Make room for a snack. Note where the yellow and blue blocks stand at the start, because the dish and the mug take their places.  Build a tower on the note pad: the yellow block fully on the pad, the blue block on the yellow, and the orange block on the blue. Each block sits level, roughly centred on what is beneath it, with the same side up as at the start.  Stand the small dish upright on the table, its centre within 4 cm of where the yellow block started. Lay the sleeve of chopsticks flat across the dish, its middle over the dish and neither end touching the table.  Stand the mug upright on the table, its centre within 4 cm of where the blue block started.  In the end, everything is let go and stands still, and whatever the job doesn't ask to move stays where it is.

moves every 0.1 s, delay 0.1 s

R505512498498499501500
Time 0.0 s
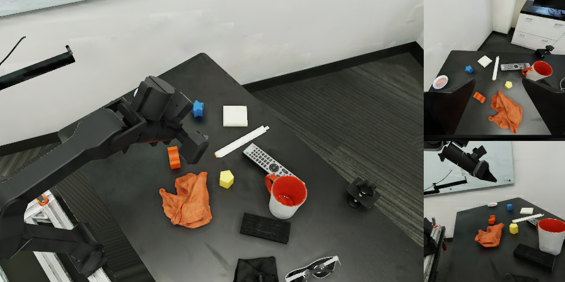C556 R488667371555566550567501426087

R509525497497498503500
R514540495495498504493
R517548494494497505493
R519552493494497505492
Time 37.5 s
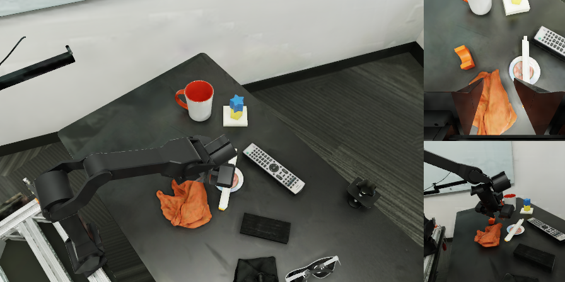C556 R489714367507589545598502481056

R455502529514499497510
R462506528515499496506
R478510520510499497506
R491511513506499498500
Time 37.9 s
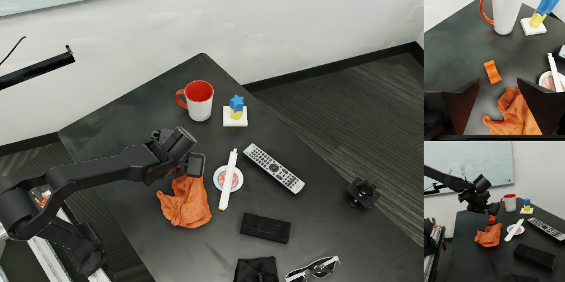C556 R472715378511579561598501482068

R499507505
R500503502
hold
hold
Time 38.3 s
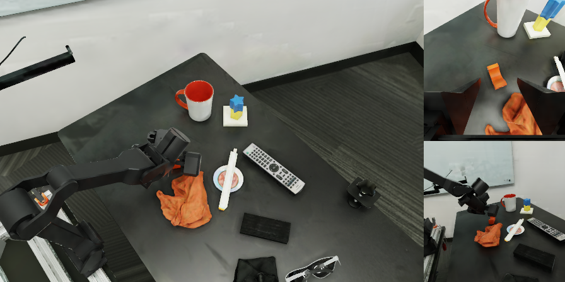C556 R470717380512576564598500483068

R501513507
R501525514499500501500
R501527515
R502522512
R502516509
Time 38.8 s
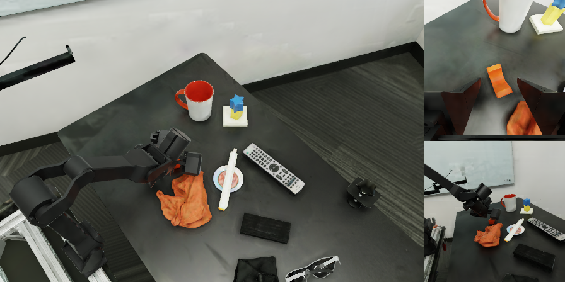C556 R471726385511577563599500483068

R501512507
R500507503500500500460
R500504501500501500460
R500501500500501500462
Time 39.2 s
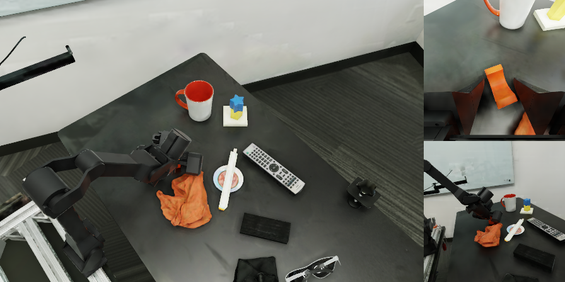C556 R471730387511577563598500483044

R500501500500500500483
R500501499500500500490
R500501500500500500491
R500500500500500500491
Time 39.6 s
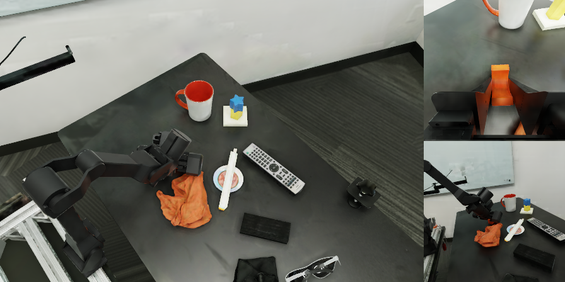C556 R471730387511577563598500482026

R500500499500500500491
R501486500
R500472500
R512460511500504500490
R523456520500508500490
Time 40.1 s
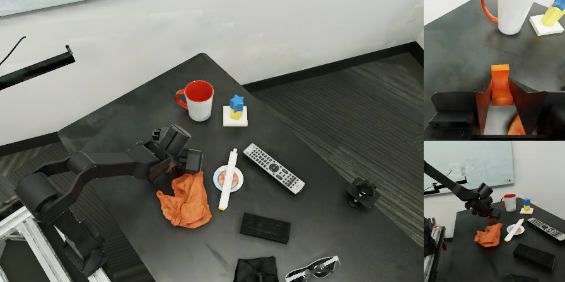C556 R472723388511577563598501481026

R534459528501511500490
R539467532501512500490
R542473536501512500490
R543476537500512500490
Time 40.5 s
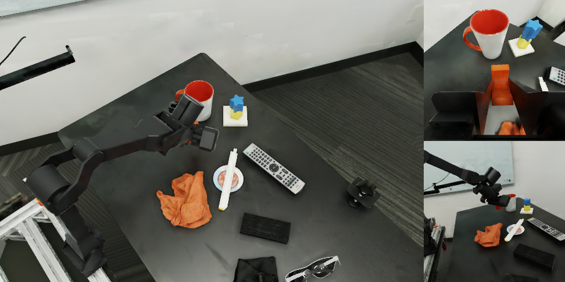C556 R486709399521577561594501467026

R543477537500512500490
R543477536501512500490
R544478536501512500490
R544480537501511500490
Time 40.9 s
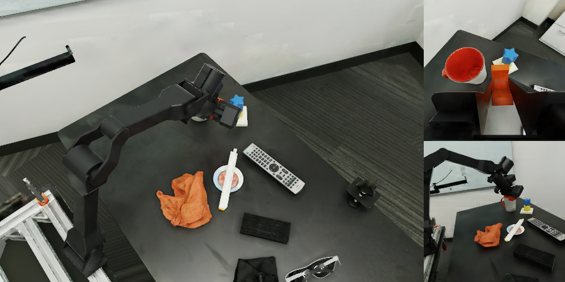C556 R504701414531577556587500452026

R540489534501512499490
R536498530500514500490
R522508518500510500490
R509513508500505500490
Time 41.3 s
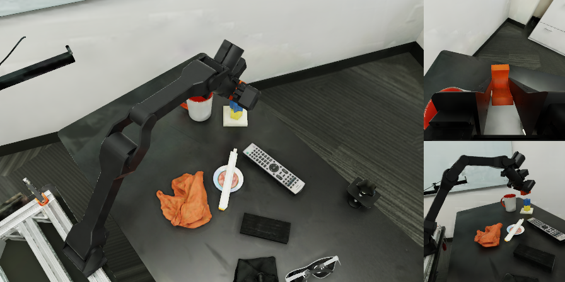C556 R519699426540577550578500437026

R503510503
R501502501
R500498501
hold
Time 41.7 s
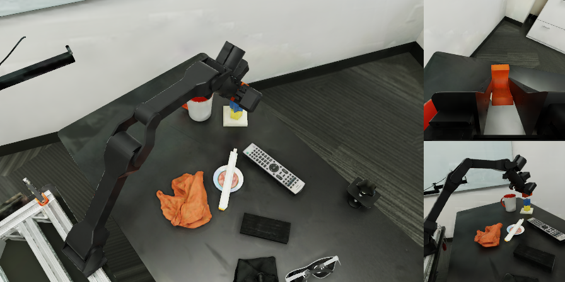C556 R520702428541577549576500435026

hold
hold
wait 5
R500507499
R500515500
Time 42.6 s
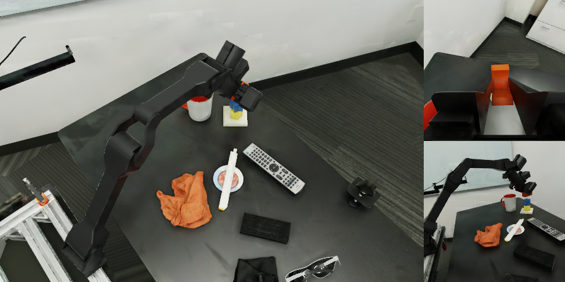C556 R520702428542577549576500435026

R500516500
R500511500
R500507500
R500505500
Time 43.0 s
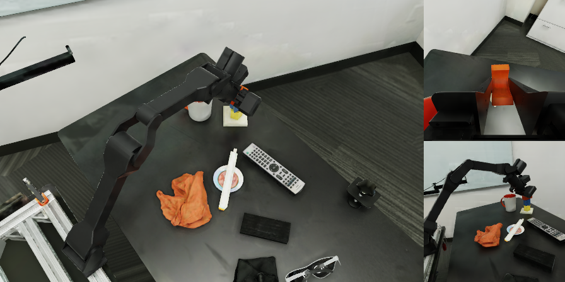C556 R520707428542577549576500435026

R500503500501500500531
R499502500501500500531
R499501500500500500522
hold
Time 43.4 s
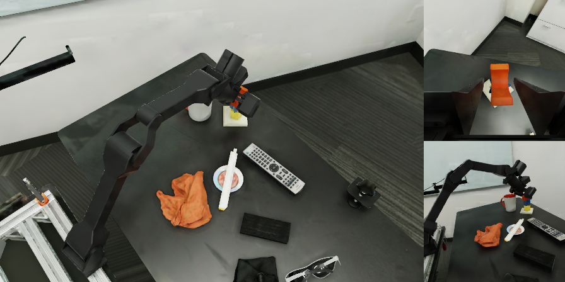C556 R520709428542576549576500435056

hold
hold
hold
R494488493
R488477486
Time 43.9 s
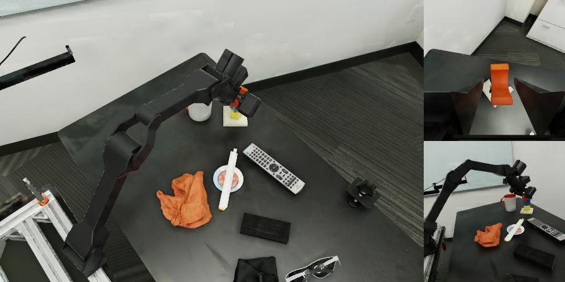C556 R520708427542577549576500435056

R481463477
R476458471
R474461468
R474465469
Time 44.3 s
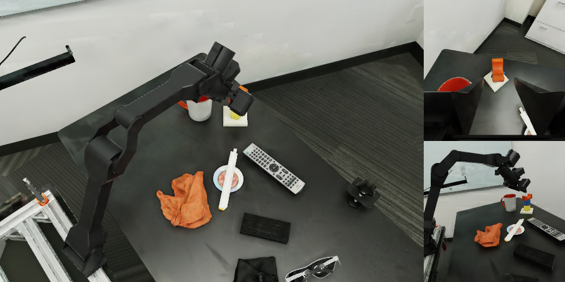C556 R512693418542576549576500435056

R481476477
R487484484
R494493493
R498497497
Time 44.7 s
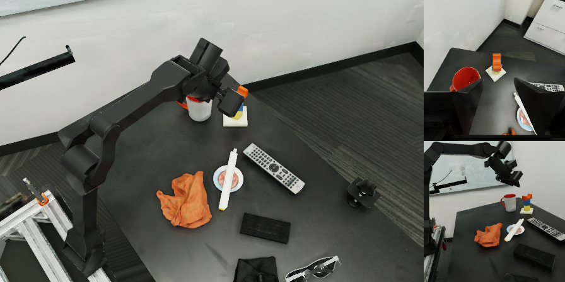C556 R505684410542576549576500435056

hold
hold
hold
hold
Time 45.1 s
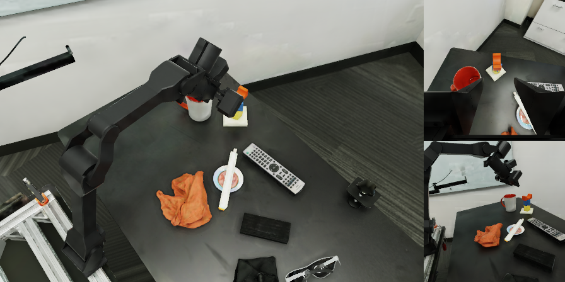C556 R505683410542576549576500435056

hold
hold
hold
hold
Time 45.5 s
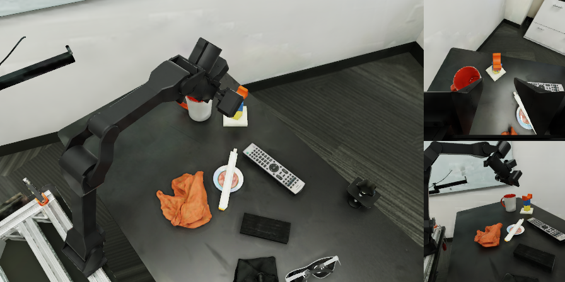C556 R505683410542576549576500435056

hold
hold
hold
hold
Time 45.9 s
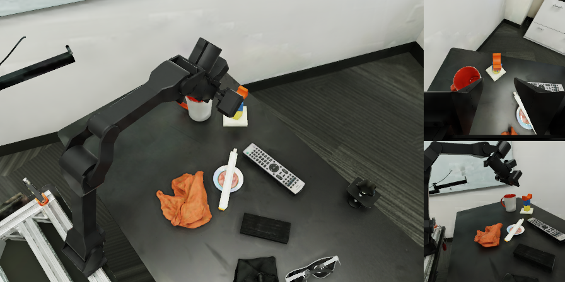C556 R505683410542576549576500435056

done
